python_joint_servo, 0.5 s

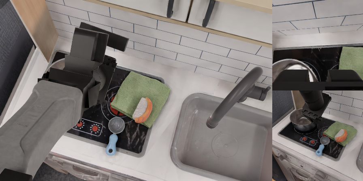R joints 2 108 66 -18 -3 7, 407 33 100, 50 8 -86, -4 -99 -11, 5. Camera 177 -136 812, 34 10 -93, 28 -96 0
arm.servo_j([0.041, 1.883, 1.149, -0.307, -0.060, 0.129])
arm.gripper.move(0.005)

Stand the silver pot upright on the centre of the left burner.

arm.servo_j([0.040, 1.881, 1.143, -0.310, -0.059, 0.129])
arm.gripper.move(0.000)
